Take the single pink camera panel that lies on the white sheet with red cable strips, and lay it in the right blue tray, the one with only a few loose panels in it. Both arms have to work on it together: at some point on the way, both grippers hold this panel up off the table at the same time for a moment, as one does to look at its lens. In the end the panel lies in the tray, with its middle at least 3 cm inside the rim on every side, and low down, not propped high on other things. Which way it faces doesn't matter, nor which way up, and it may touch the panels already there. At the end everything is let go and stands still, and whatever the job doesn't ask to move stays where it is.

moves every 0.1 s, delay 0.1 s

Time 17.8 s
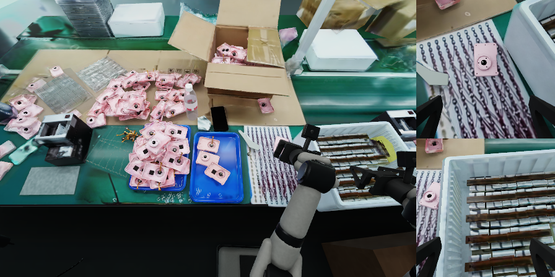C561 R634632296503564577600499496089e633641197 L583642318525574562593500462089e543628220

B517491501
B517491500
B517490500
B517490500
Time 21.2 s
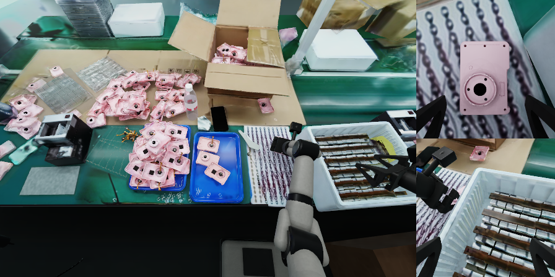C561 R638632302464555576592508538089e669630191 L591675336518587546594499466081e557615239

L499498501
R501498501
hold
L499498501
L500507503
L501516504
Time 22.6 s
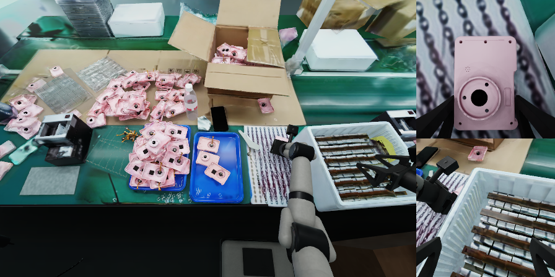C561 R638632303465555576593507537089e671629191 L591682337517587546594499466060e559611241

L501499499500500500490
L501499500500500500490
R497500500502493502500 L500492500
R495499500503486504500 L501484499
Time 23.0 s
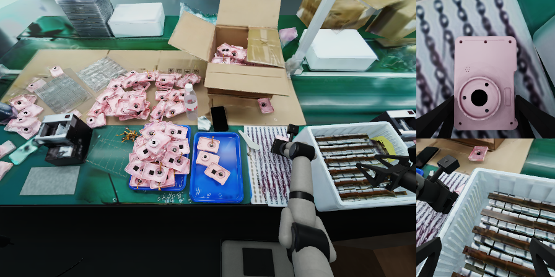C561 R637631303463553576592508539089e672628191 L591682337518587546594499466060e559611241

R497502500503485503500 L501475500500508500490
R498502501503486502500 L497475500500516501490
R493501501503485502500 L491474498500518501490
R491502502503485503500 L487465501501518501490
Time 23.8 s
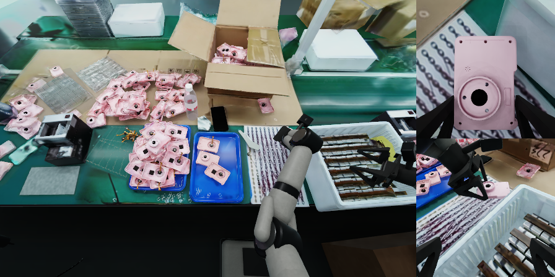C561 R628633305429541557566511575089e680618192 L590659335536587535571498429060e539606244

R467497509504485504500 L474475493500517501490
R466495512504487504500 L473479494500515501490
R472494510504490503500 L480484494500512501490
R471495510504490503500 L480486493500512500490
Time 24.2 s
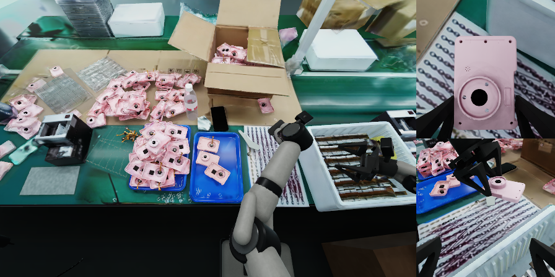C561 R616635308417535544549510586089e677618200 L581650333543587526553499415060e525598243

R467497510503489503500 L480487490500514500490
R468497509503490503500 L479488491500512501490
R469494510504490503500 L477489491500512501490
R467496511504489503500 L478488490500514500490
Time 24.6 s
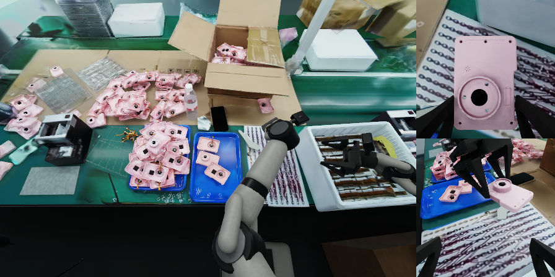C561 R604636312411531533537508593089e670619209 L574645330547586518537500407060e517593241

R468497508503489503500 L478489491500512500490
R467496508503489503500 L478489491500512501490
R469496509503489503500 L480489490500513501490
R470496508503490503500 L481490491500511501490
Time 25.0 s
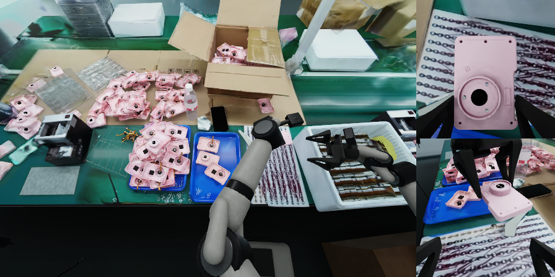C561 R592637316406526520522505597089e662619218 L566641326550586509519500402060e510589239

R480495505502494502500 L486493494500506501490
R484495504502495502500 L488494496500505500490
R485497503502494502500 L490493496500507500490
R484498503501494501500 L489493497500506500490
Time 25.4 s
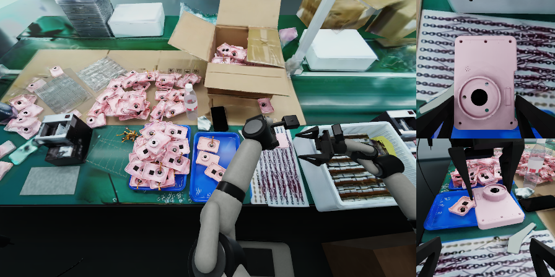C561 R585637319404523513514503599089e655619224 L562639324551586503507499400060e507587237

R486497501502495501500 L489494499500504501490
R488495501502496501500 L490495499500503501490
R491497501501496501500 L492494499500503501490
R491498502501496501500 L491494499500503501490
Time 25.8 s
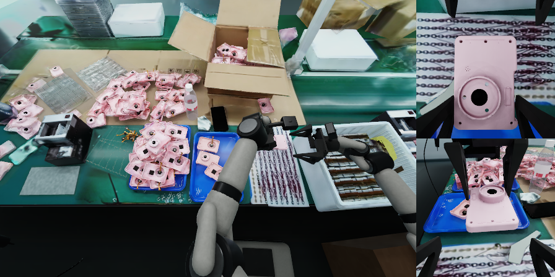C561 R580638320403522507508502600089e651618228 L560638322551586499501499400060e506586236

R491497502501497501500 L490494499501503501490
R492496502501497501500 L490494500501503500490
R495495501 L492496500
R498495501 L495498500
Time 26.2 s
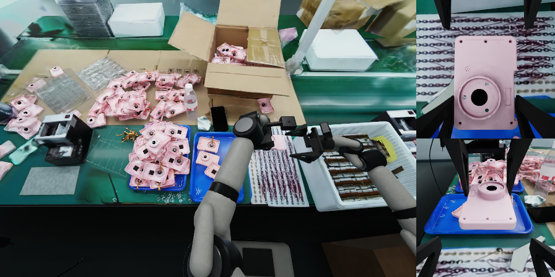C561 R577638321402521504504501600089e648617230 L558637322551586498496500400060e505585236

R500495501 L497499500
R500496501 L497499500
R500496501 L497499499
R501496501 L497499500
R501497501 L497499500
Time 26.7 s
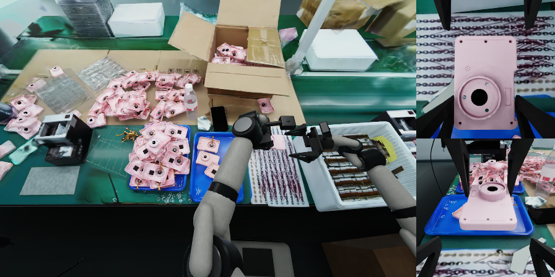C561 R577638321402521503503501600089e647617231 L557637322551586498496500400060e505585236

R500498501 L498499500
hold
hold
hold
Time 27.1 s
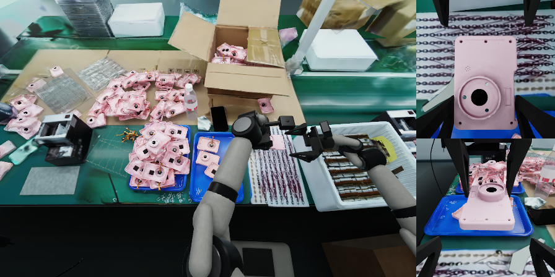C561 R577637321402521503503500600089e647616231 L557637322551586498496500400060e505585236

hold
R492499500500500500493
R485498500500500500493
R483497501
R484498500
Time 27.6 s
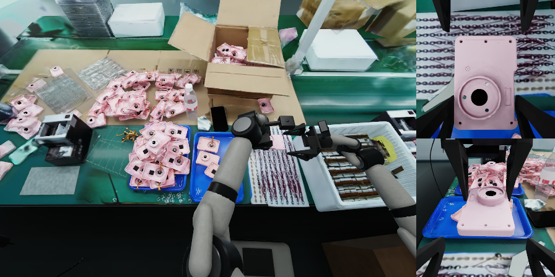C561 R574636321402520503503500600082e646616231 L557637322551586498496500400060e505585236

R487501499
R489502499
R490502499
R490502499
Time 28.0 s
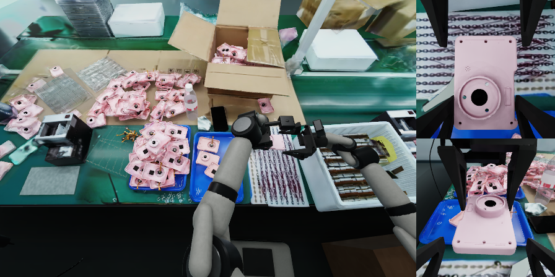C561 R570636322402520503503499600082e643616232 L557637322551586498496500400060e505585236

R490502499
R491502499
R494502499499500499471
R497502499499501499471
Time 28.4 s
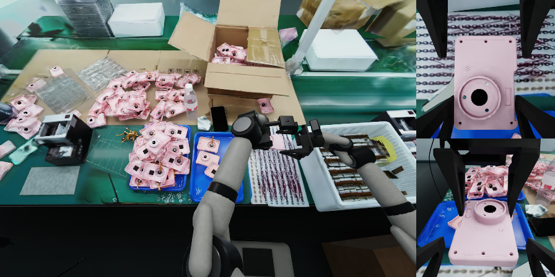C561 R568636322402520503503499600075e642616233 L557637322551586498496500400060e505585236

R498502499499501499485
R498503500498501499492
R499503500498501499492
R499502500499501500492
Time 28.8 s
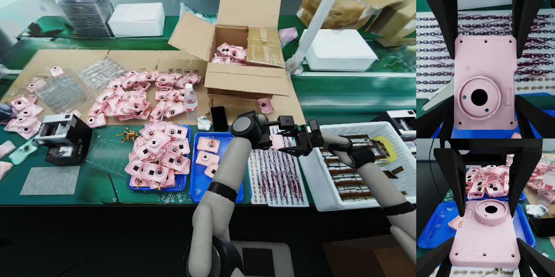C561 R567636322402520503503499600061e642616233 L556637322550586498496500400060e505585236

hold
hold
hold
hold
hold
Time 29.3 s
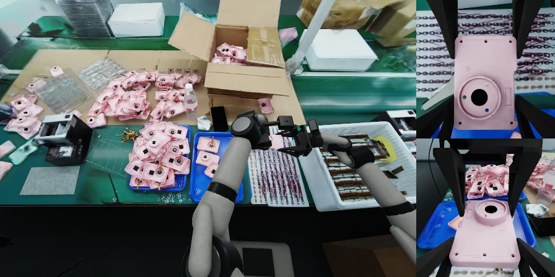C561 R566636322402521503503500600061e642616233 L556637322550586498496500400060e505585236

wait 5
R500499500500500500525
R500499500500500500525
R500499497500498500517
R499499497
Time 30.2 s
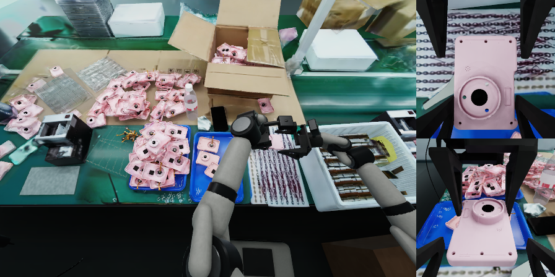C561 R567636323402521505505500600083e642616233 L556637322550586498496500400060e505585236

R499498497
R500497499
R500498499
R514493500 L497501501
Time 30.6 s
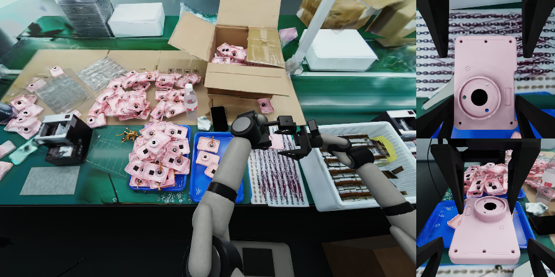C561 R567637322402521504504500600084e643616233 L556637322550586498496500400060e505585236

R528489500 L494504502
R533489502 L494504502
R532490502 L494504503500495500490
R531486499 L492506503500490500490
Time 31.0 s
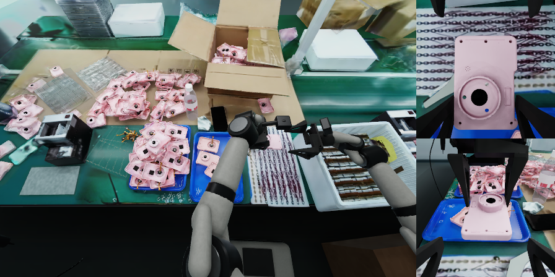C561 R576633322402521503503499600084e647615231 L554638323550586499497500400060e504585236

R528484500 L492506503500490500490
R517492502 L488508503500487500490
R504498500 L486510505500482500490
R499498500 L484513504500481500490
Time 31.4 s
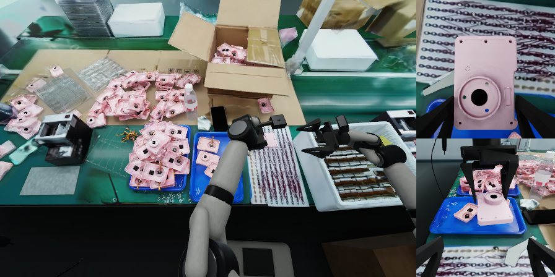C561 R585630321402521504504500600084e652614230 L551641325550587507514500401060e503586234

R499498500 L483513505500481500490
R499498500 L483513505500481500490
R499498500 L483513505500481500490
R499498500 L484514505500481500490
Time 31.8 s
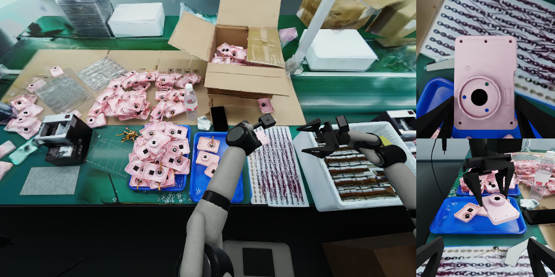C561 R585630321402521504504500600084e652614230 L545646327546587520541500409060e501590232

L485514505500481500490
L487515504500481500490
L490516504500481499490
L491516503500482499490
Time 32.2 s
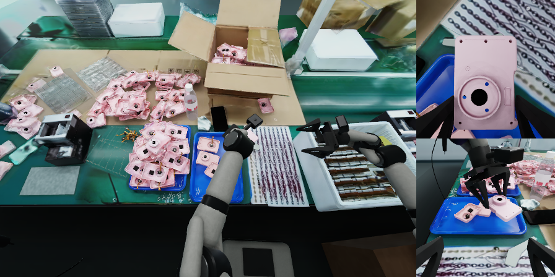C561 R584630321402521504504500600084e652614230 L537652330537587532565501424060e501595231

L490517503500482499490
L491517503500482499490
L492518502499481499490
L494519502499481499490
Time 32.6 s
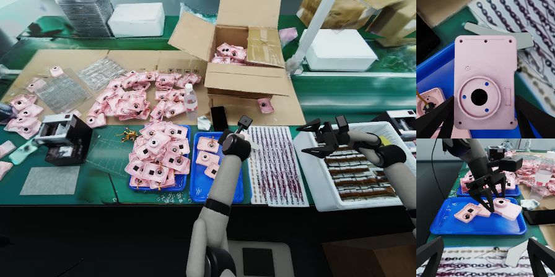C561 R584630321402521504504500600084e652614230 L532658332527587542583501444060e504604230

L495519502500482499490
L498514500499490499490
L499514498498491499490e509509501
L496511501499489500490
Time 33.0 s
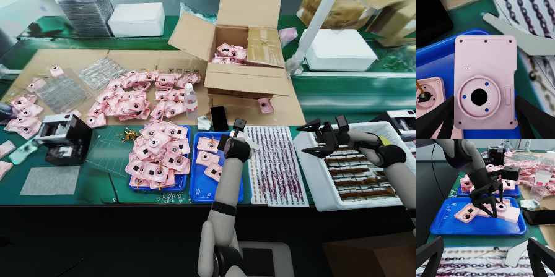C561 R584629321402521504504500600084e652614230 L530664333519587546592500462060e510612230

L497509502500489500490
L499510499499493499490
L499509498499493499490
L496507500500491500490
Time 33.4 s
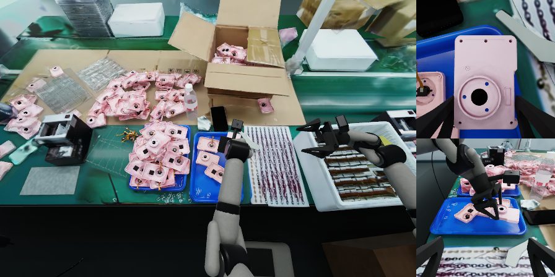C561 R584629321402521504504500600084e652614230 L528667334513586548597500474060e515616231

L498508500500491500490
L499510499499492499490
L498509498499493500490
L498504498499496500490
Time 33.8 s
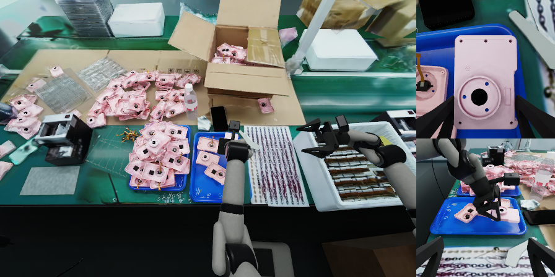C561 R584629321402521504504500600084e652614230 L527670334508586550599499485060e519619231

L500502499
L498501499
hold
L498498500
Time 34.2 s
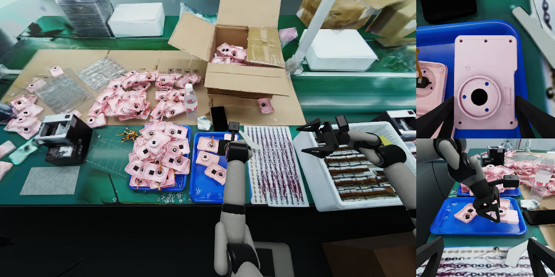C561 R584629321402521504504500600084e652614230 L527671334507587549599499487060e520620231

L498499500
hold
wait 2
L498507500
L498514500
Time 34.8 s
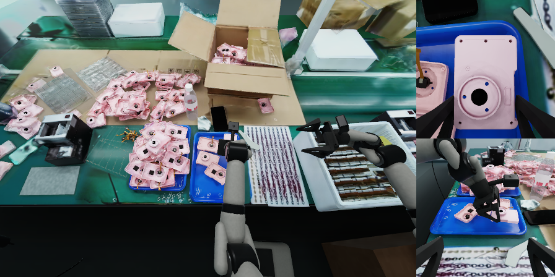C561 R584629321402521504504500600084e652614230 L527671334507587549599499487060e520620231

L499517500
L502511500
L504509500
L505509501
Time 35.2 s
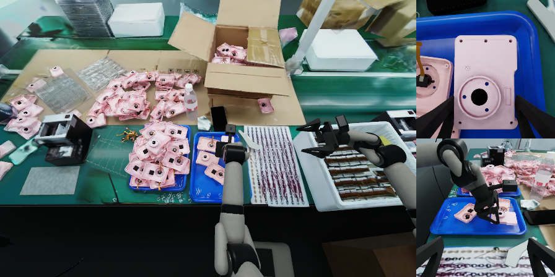C561 R584629321402521504504500600084e652614230 L525676334505587549599500489060e521620231

L506509500
L506508500
L505507500
L505508499
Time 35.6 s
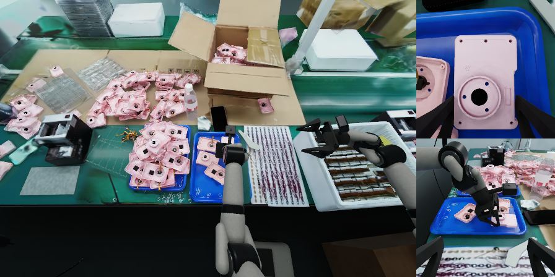C561 R584629321402521504504500600084e652614230 L525679334505587550599500489060e521620231

L505507500
L505505500
L505502500
L505500500
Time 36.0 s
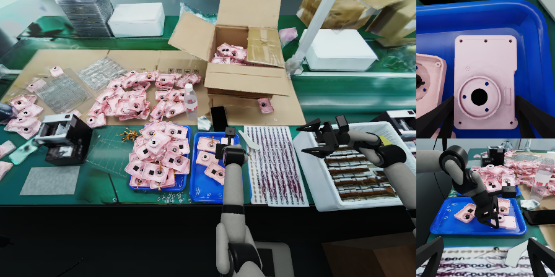C561 R584629321402521504504500600084e652614230 L525681334506587549599500489060e521620231

L505500500
L504501500
L504501500
L503500500
hold
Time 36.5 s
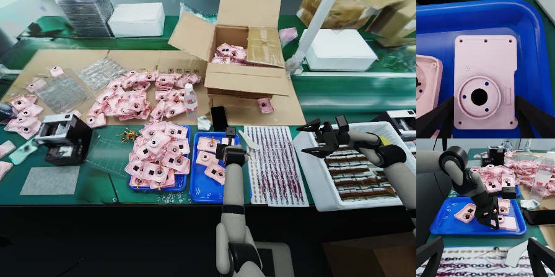C561 R584629321402521504504500600084e652614230 L526682334506587549599499488060e522620231

hold
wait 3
L500499500500500500514
L500499500500500500511
L500499500500500500507
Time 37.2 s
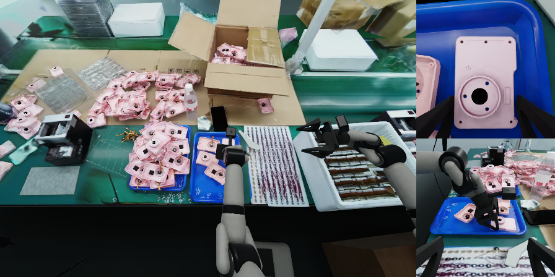C561 R584629321402521504504500600084e652614230 L526682334507587549599499488067e522621231

hold
hold
hold
L500485500
L500471500
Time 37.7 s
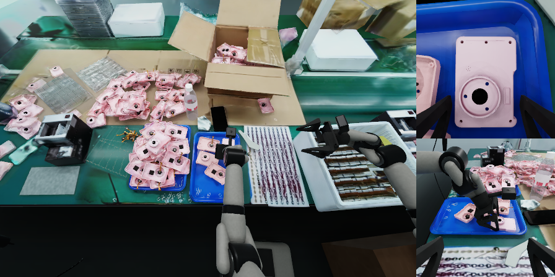C561 R584629321402521504504500600084e652614230 L526681333507587549599499488070e521620231

L497452497
L493442492
L491461495
L494488498
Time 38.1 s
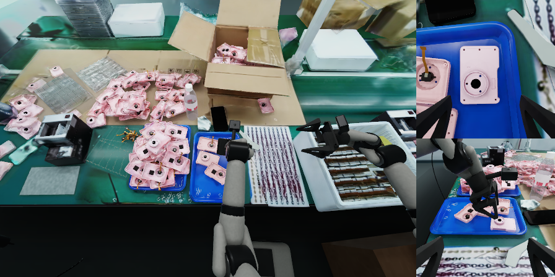C561 R584629321402521504504500600084e652614230 L527664332508586550599498486070e519620230

L495502498
L495501498
L495499499
L497499499
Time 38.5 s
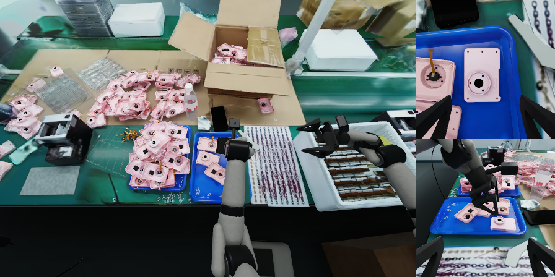C561 R584629321402521504504500600084e652614230 L527663332507586550599499487070e519620230

L498499500
hold
hold
L499498500
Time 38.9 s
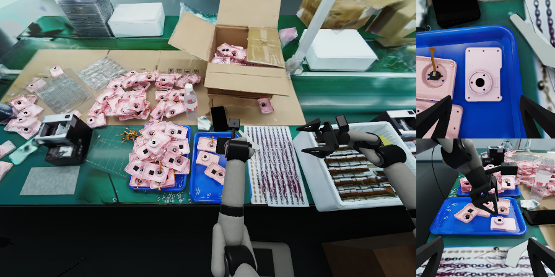C561 R584629321402521504504500600084e652614230 L526663331507587550599499487070e518620230

L499498500
L499498500
hold
hold
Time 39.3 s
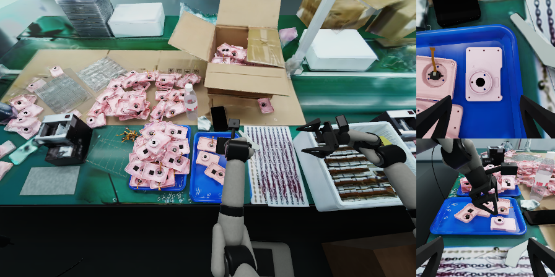C561 R584629321402521504504500600084e652614230 L526663331507587549599499487070e518620230

hold
hold
hold
hold
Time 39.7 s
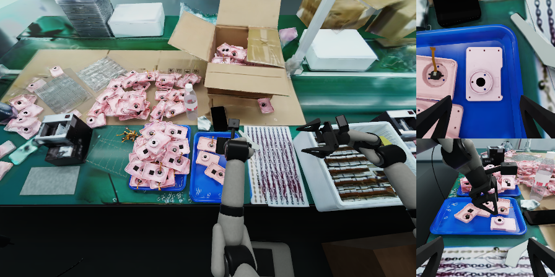C561 R584629321402521504504500600084e652614230 L526663331507587549599499487070e518620230

hold
hold
hold
hold
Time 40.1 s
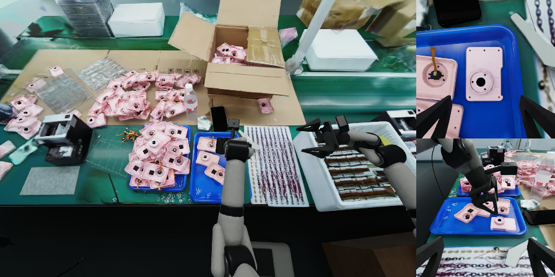C561 R584629321402521504504500600084e652614230 L526663331507587549599499487070e518620230

done
